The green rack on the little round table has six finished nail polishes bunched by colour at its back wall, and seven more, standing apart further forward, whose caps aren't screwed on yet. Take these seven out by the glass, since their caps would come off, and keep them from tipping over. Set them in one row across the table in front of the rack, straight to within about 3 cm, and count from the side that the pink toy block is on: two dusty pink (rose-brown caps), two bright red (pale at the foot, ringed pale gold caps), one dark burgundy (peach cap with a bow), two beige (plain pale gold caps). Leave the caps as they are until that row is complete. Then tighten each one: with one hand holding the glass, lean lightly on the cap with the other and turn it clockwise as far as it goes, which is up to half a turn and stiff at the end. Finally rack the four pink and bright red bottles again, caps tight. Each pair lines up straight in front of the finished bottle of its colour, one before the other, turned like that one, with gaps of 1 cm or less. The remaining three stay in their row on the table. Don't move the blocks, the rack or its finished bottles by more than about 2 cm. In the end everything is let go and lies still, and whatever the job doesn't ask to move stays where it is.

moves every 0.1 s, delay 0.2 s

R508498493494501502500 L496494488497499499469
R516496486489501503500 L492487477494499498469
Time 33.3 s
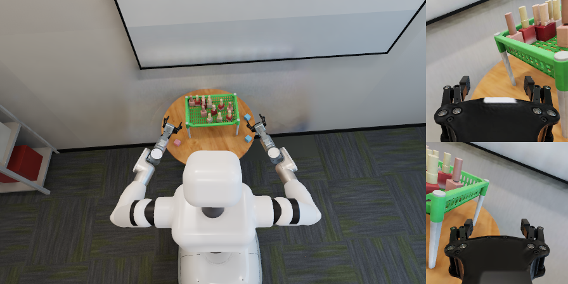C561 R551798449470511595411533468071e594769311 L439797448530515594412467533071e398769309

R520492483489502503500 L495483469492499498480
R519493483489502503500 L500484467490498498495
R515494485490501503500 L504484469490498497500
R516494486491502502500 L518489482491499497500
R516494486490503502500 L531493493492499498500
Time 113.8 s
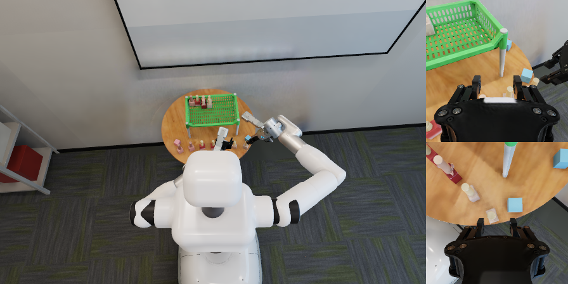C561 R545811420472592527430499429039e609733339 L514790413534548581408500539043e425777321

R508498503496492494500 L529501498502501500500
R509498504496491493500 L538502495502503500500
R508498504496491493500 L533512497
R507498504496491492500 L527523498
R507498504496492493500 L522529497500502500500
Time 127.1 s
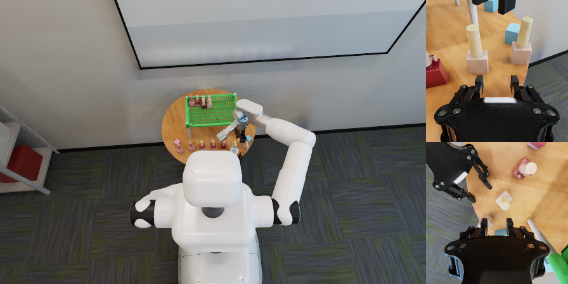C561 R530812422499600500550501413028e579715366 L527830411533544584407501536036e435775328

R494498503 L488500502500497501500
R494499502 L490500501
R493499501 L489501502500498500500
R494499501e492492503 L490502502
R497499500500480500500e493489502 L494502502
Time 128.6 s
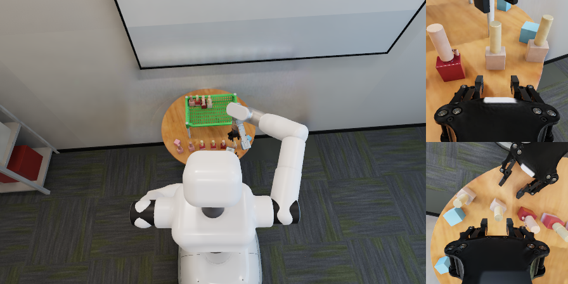C561 R525812423499600501593500536028e570708369 L521831412529544585405500532036e431775328

R500501495498447500500
R503500493498459499500e487475502
R508498492497471496500e488477502
R510497495498486496500e493486501
R504498500
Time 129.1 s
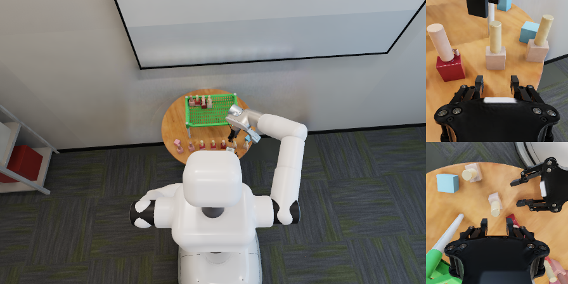C561 R523812423496600501558502582028e569707369 L521831412529544585405500532036e431775328

hold
hold
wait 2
R501507501 L503501510500499500500
R501513501 L506501517
R501516499 L508499519
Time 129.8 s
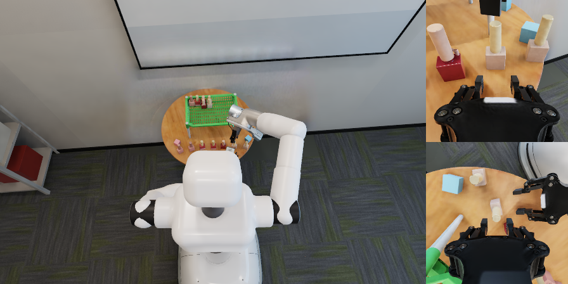C561 R524812423498600500551501586028e568705370 L521831412529545585405500532036e432775328

R501511499 L506499512
R500509499 L504499510
R500509500 L505499509
R500509499 L504498510
R501508499 L504499508
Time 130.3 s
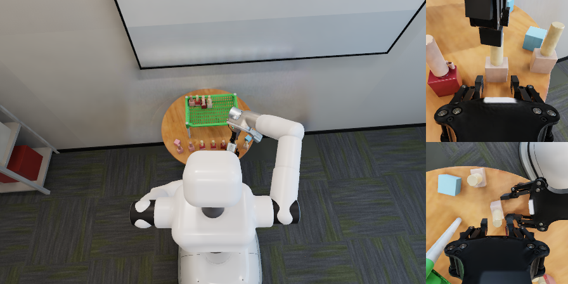C561 R524817423498600500552501586028e567708370 L523832419528545585405500531036e436774331

R501507500 L504499508
R501507500 L504499508
R501507500 L504498508
R501505499 L503499505
R500503499 L502499502
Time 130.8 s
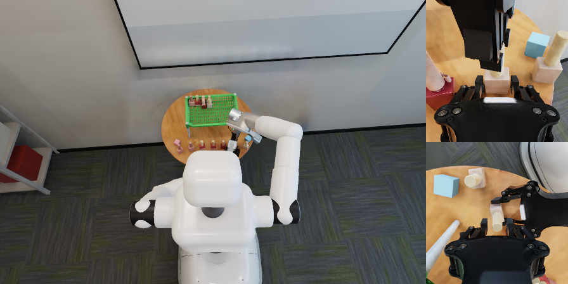C561 R524820423498600500552501586028e566710370 L524832423528544585405500531036e439773333

hold
hold
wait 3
R500500500500500500472 L501500500500499500465
R501500500500500500472 L501500500500499500465
R501500500500500500483 L501500499500500500473
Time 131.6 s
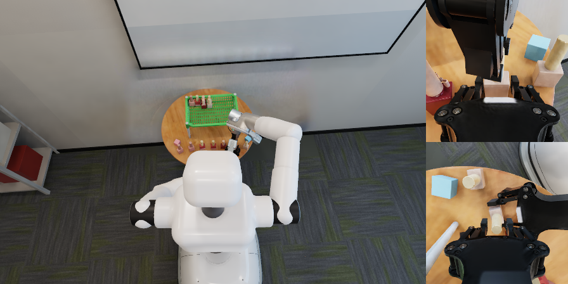C561 R524821423499600500552501586023e566710370 L525831424528544585405500531032e440773334

R500500500500501500487 L500500499500500500473
R500500500500501500487 L500500500500500500472
R500500500500500500487
hold
hold
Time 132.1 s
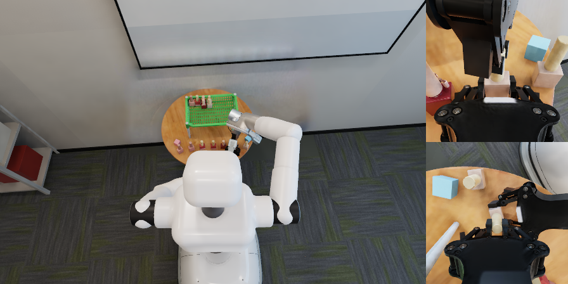C561 R524821423499600500552501586014e566711370 L525831424528544585405500531029e440773334

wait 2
R500503500500504500490
R500508500500508500490
R500508499500505500490
R501505498500514500490
R501502498500525499490
R501501497499529500490e503506499
R501501497499530501490e500498500
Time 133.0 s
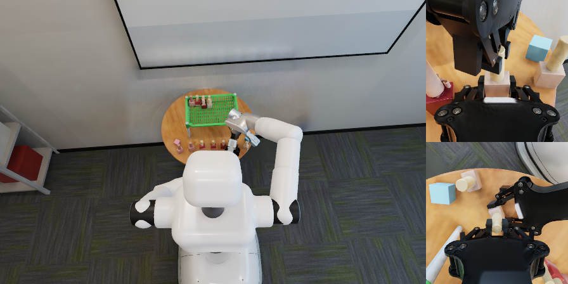C561 R524821423499600501564500577014e567713370 L524831424527544585405500530029e440773334

R502501498499530499490
R501502498499529499490
R500504499500528499490
R500504499500529500490
R500501498500529500490
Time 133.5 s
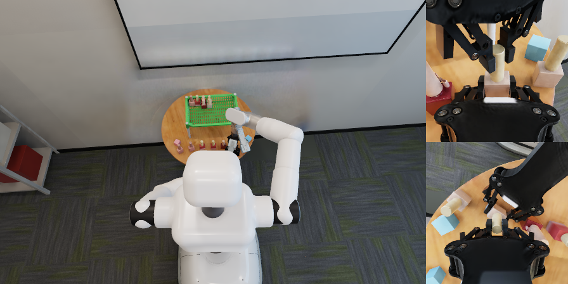C561 R525821423499600501597501526014e568715370 L525831424528544585405500531029e440773334

R500500498500529500490
R500501498500529500490
R500500500500500500490
R500500500500500500490
R500500500500508500490
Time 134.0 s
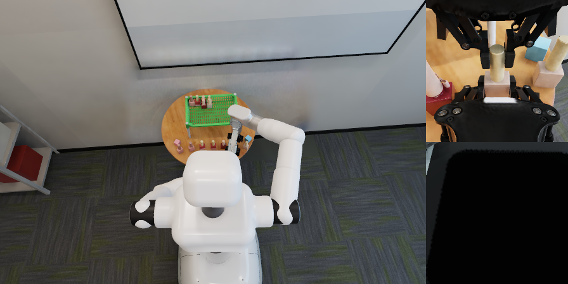C561 R525821423500600502597501476014e570715369 L525831424528544585405500531029e440773334

R500500500500503500490
R500501500500509500490
R500504500499517500490
R500500500500500500490
R500500500500500500490
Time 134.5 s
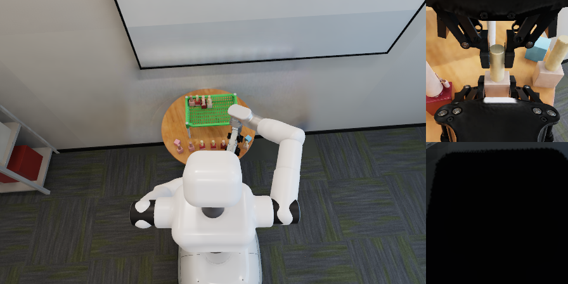C561 R525821423500600501595501468014e570716369 L525831424528544585405500531029e440773334

R500499499500505500490
hold
hold
hold
R500499500500499500516 L500499500500500500514
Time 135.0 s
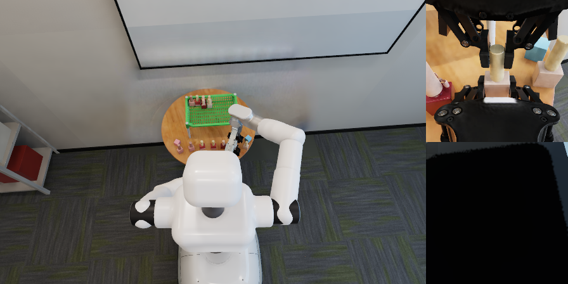C561 R525821423500600501593501464014e570716369 L525831424528544585405500531029e440773333

R500499500499499500516 L500499500500500500509
R500486500499500500513 L495499487500500500507
R499473501 L490500475
R495473503501494500500 L481503470500497501500
R492481503501488500500 L473503472500493501500
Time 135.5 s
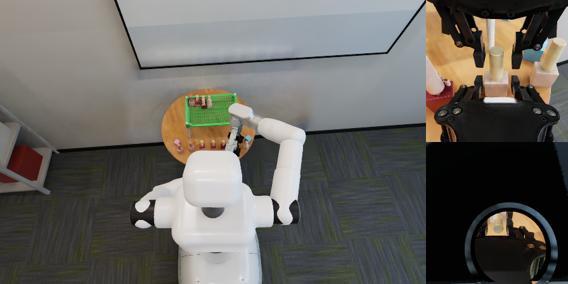C561 R525818422500600500593500464028e570715369 L524830421528544586405501531037e438773332

R493489501500490500500 L478503480499494500500
R492494501501489501500 L476503490499492500500
R491498501501486500500e491493502 L467502497500488500500
R492499500500488500500e490494502 L470502499500489500500
R493499502500486499500 L485502498499495500500
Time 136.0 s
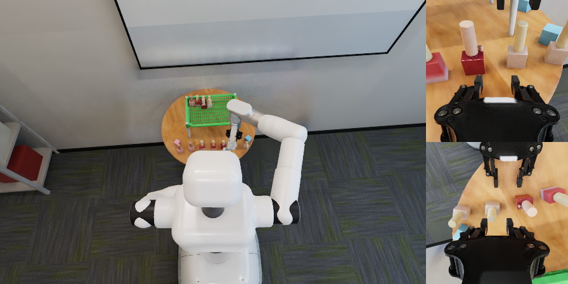C561 R523812423499600501598501479028e570711369 L514830412519544588402500521037e431776326

R491499502500483500500 L496501499
R488499501500481500500 L498501500
R489500500500481500500 L498502500
R488500500500481500500 L498502500
R487500499500481500500 L498502500
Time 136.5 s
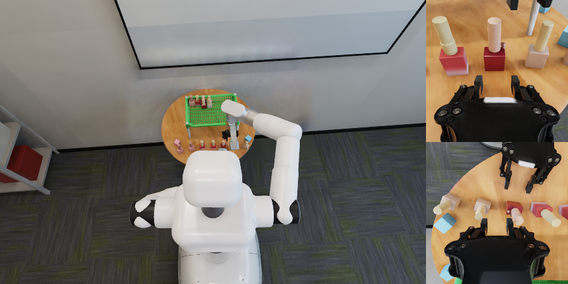C561 R517811423499600500599501511028e565710370 L507830411511544589401501512037e430777324

R487500499500483500500 L498502500
R490501499499486500500 L498501500
R492501499499488500500
R492501499500489500500
R491500498500489500500
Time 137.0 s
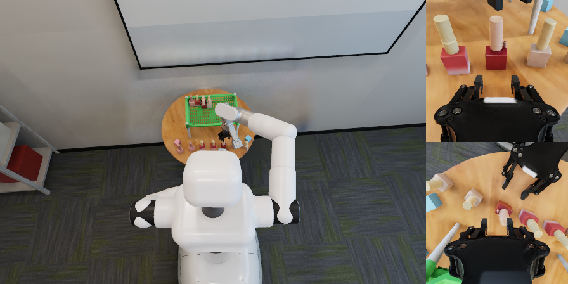C561 R512811423499600501591500541028e561711371 L507831411510544589401500511037e430777324

R491500498499489500500
R494500499499492500500
R497501499499497500500e494495501
Re496494500
R503499502
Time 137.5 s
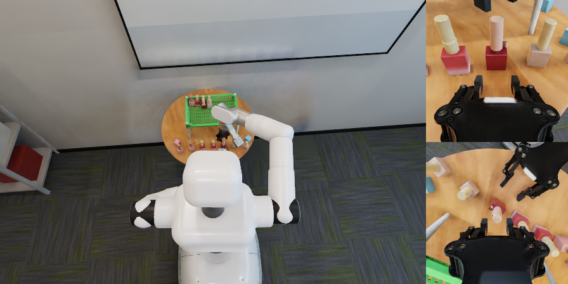C561 R508811423499600500583501556028e558712371 L507830411510544589401500511037e430777324

R502499501
hold
hold
hold
hold
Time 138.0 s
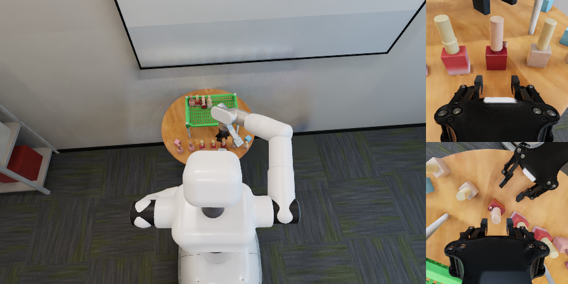C561 R508812423499600500583501556028e557712371 L507830411510544589401500511037e430777324

hold
R500507500 L502501510
R500513500 L502501518
R501516499 L502499521
R500511499 L502498514
R500509499e495497500 L502498511
R500508499e495496500 L502499511
R502506501 L502498511
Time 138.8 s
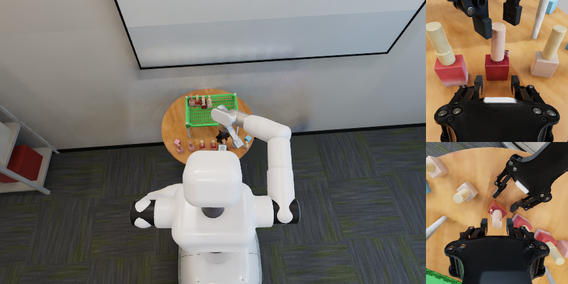C561 R508816423499600499583501556028e556714371 L507831417510545589401500511037e432776327

R500505502 L502498510
R500506501 L502498509
R500507499 L501498509
R500507499 L502498509
R500506499e497497500 L502498506
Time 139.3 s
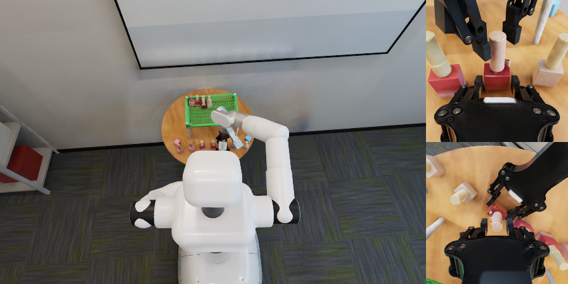C561 R508818423499600500583501556028e554714372 L508832422510545589401500511037e434775329

R500504499e497496500 L501498503
L501499502
L501499502
L501498502
L501498501
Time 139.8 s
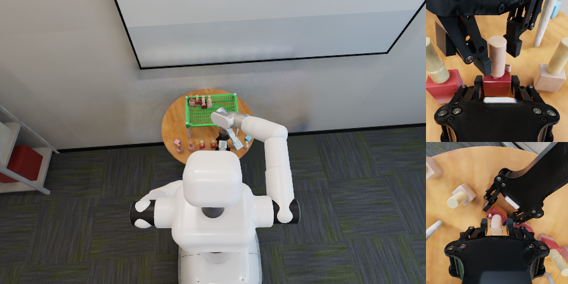C561 R508820423499600499583501556028e553714372 L508832423510545589401500511037e435775329

hold
R500500501500500501472 L501499501501500500463
R500500501500500501472 L501499500501500500463
R501500500501500500483 L500500500500500501470
R500500499500500500485 L500500500500500500470
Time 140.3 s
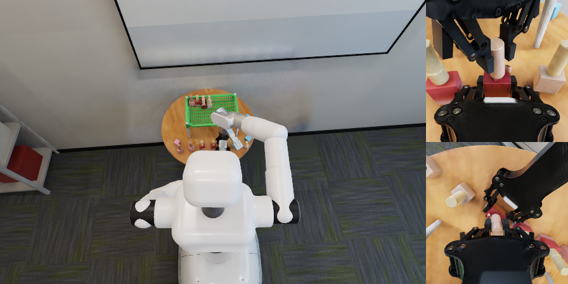C561 R508820423499600500583501556016e553714372 L508831424510544589401500511031e435775330

R500499499500500500485 L500499500500500500470
R500500500500500500485
hold
hold
hold
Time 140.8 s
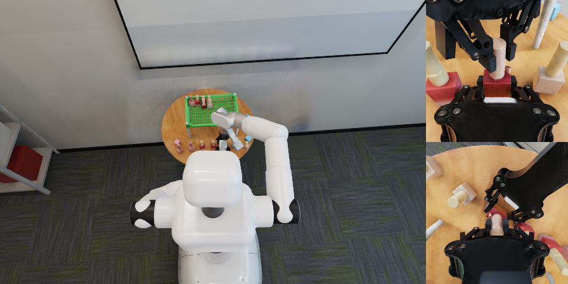C561 R508820423499600500583501556016e553714372 L508831424510544589401500511031e435775330

hold
R500503500500504500490
R500508500500508501490
R500509500500506500490
R501506500500513500490
R501504499500522499490
R502502499500524499490 L502500499
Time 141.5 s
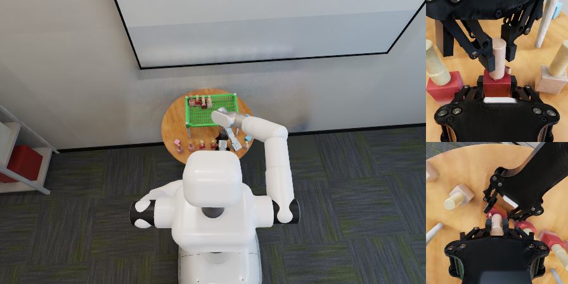C561 R508821423498600500588502547015e553714372 L508831424510545589401500511031e435775330

R502501498500524500490 L502500499
R502502499500525500490 L502499499
R502502499500524500490 L502499500
R502503499500524500490e508512499 L502499500
R502504499499525500490e508514498
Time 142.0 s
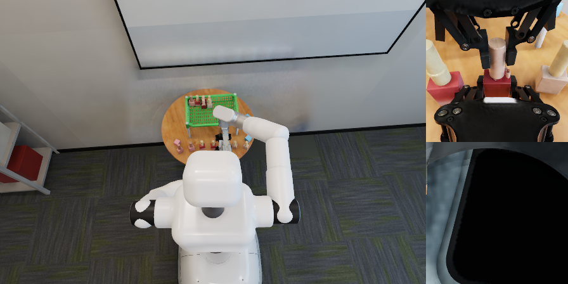C561 R508821423498600501600502504015e555715371 L507831424510545589401500511031e435775330

R501505499499526500490
R501505499500525500490
R501504499500524500490
R501503499499525500490
R501503499499525500490
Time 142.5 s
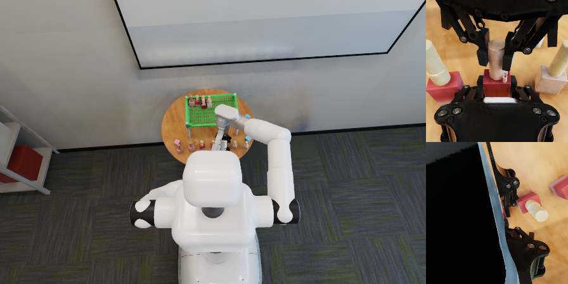C561 R508821423499600501591501459015e557718371 L508831424510545589401500511031e435775330

R501503499500525500490
R501504499500524500490
R501504499500524500490
R501504499500525500490
R501503499500525500490
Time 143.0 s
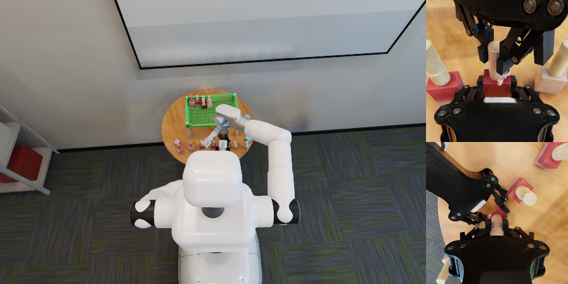C561 R508822423500600501566501425015e558720371 L508831424510544589401500511031e435775330

R501502499500524500490
R501503499500524500490
R501504499500525500490
R500506499500525501490
R500506499499524501490
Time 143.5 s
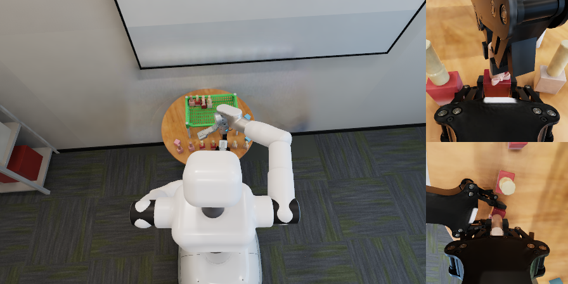C561 R508821422501600501521501402015e559723370 L508831424510545589401500511031e435775330

R501505499499524500490
R501503499500525500490
R501502499500525500490
R500500500500500500490
R500500500500500500490
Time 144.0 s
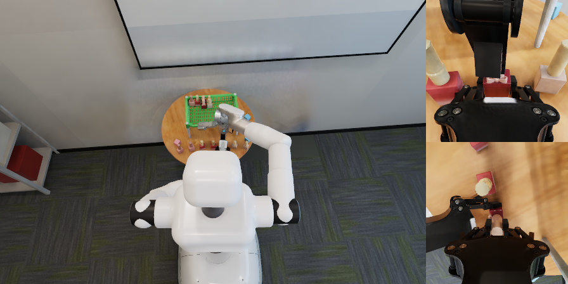C561 R508822422501600501475501403016e560727369 L508831424510544589401500511031e435775330

R502500500500505499490
hold
R500502500500509500490
R499505500500517500490
R500500500500500500490
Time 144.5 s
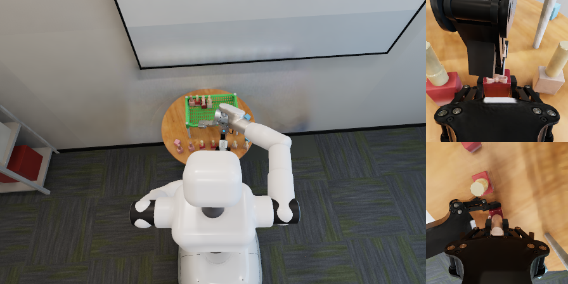C561 R508821422501600500468501405016e560728369 L508831424510544589401500511031e435775330

R500500500500500500490
R502500500500504499490
hold
L499502500
hold
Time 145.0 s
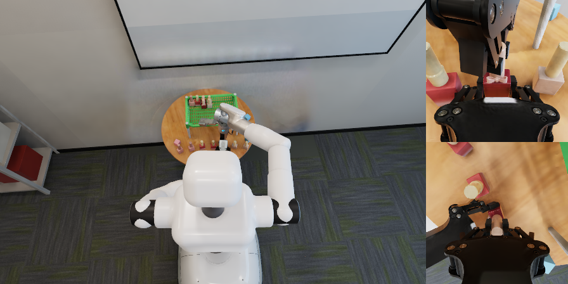C561 R508821422501600500459501409016e560730369 L508831424510544589401500511031e435775330

R500501500500500500514 L499501500500500500514
R499500500500500500514 L499500500500500500508
R500490500500500500511 L497500487500500500506
R500479500 L496500475
R490474501 L488503469499498500500
R483478501 L483503472499497500500
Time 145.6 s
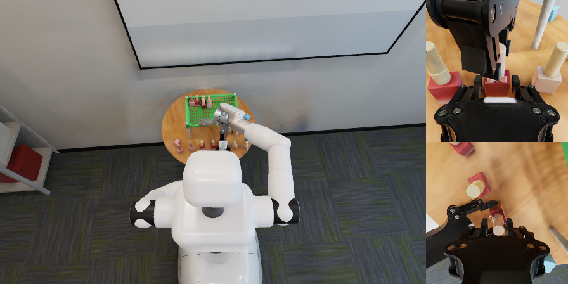C561 R508819422501600500459500409027e559729369 L508830421510544589401500511039e434775329

R481484499 L483503478499497501500
R486491503 L484502488500496500500
R487496503 L484502495500496500500
R487499500 L485502498499496500500
R490499500 L487501499499496500500
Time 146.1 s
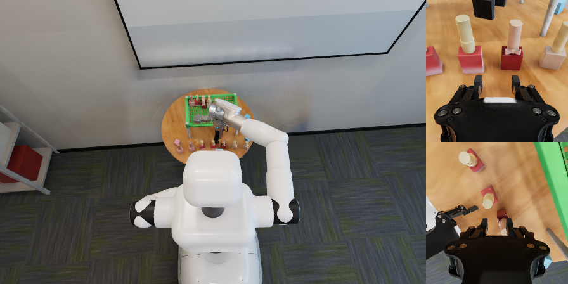C561 R501812421501600500459500409027e556723371 L501830411505544590400500506039e428777323

R492498501 L490501499500497500500
R493498501 L491502499500498500500e499503490
R494499501 L490501499500498501500e500504489
R494499501 L490503497499497500500
R494499500 L492502498499497500500
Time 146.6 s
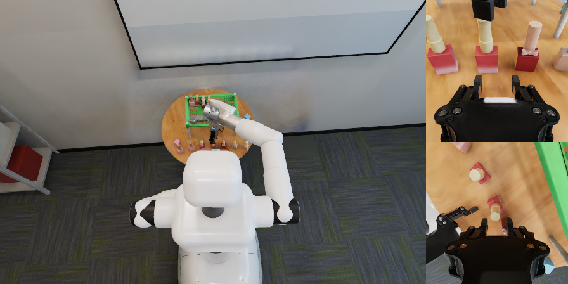C561 R495812421501600500459500409027e550722371 L496830411501543590400500501039e426777320

R496499500e495491501 L494502499
R499499501501479500500e494477502 L497501500
R503497504502458499500 L498501499
R507497502502451497500 L498501499
R506498502501451498500 L498502500e501502492
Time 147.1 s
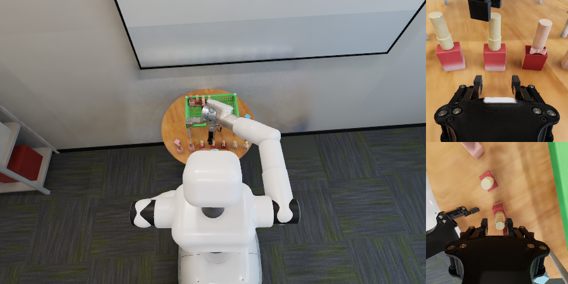C561 R492812421498600500479500402027e547718371 L494830411499544590400500499039e426778319

R504498501500451499500 L497502500e502503492
R503498502501451499500 L499502498
R503498502501452499500e501499500
R503499501501452499500e501502500
R500500499500453500500
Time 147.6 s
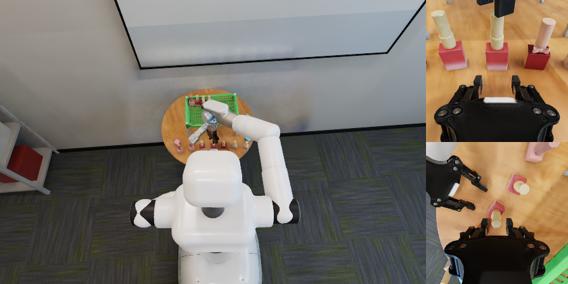C561 R493812422499600501567501425027e545711371 L494831411498544590400500498039e426779317

R502500500500453499500
R503499501500452499500
R502498502500452499500
R502498502500452499500e501507500 Le503502494
R501498501501452500500e505511500 Le503502493
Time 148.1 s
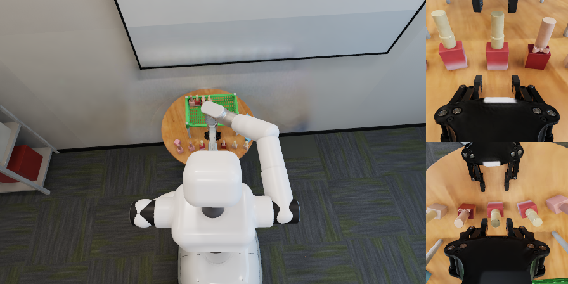C561 R493812422499600500600501508027e544711371 L493831411498544590400500498039e426779317

R498500497499472502500
R500500495498488500500
R500500498
hold
hold
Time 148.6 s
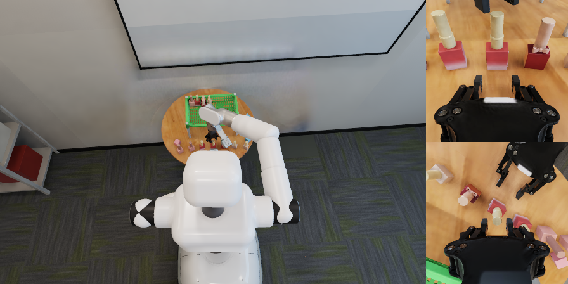C561 R493812422499600500583501555027e545713371 L493831411498544590400500498039e427779315

hold
hold
hold
R500505500 L500501510
R500510500 L500501518
R500511499 L498500521
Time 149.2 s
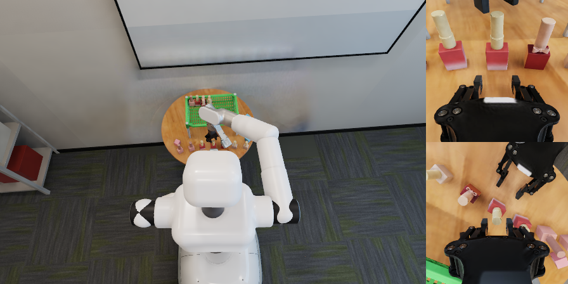C561 R493812422499600500583501555027e544713371 L494831411499544590400500498039e427779315

R500507500 L499500514
R501506500 L499500511
R501506500 L499500511
R501506500 L499499511
R501505501 L499499509
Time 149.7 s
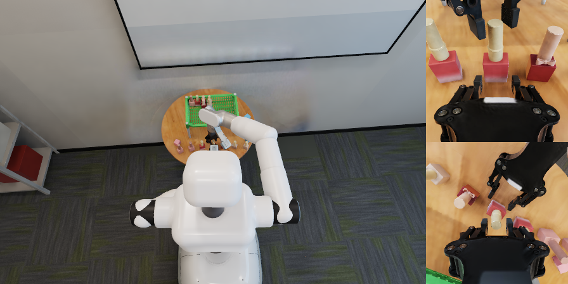C561 R493816422499600500583501555027e543716371 L494831418499544590400500498039e429779319

R501505500 L499499509
R501505500 L499499509
R501505500 L499499509
R500503500 L499500506
L499500504
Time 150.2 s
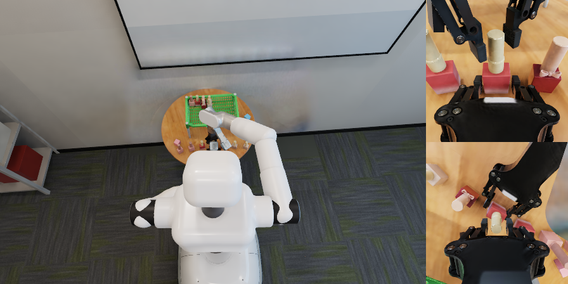C561 R493818422499600500583501555027e543717371 L493831422498544590400500498039e431778321

hold
hold
hold
R501500501500499500472 L499500501500499500462
R501500501500499500472 L499500501500499500462
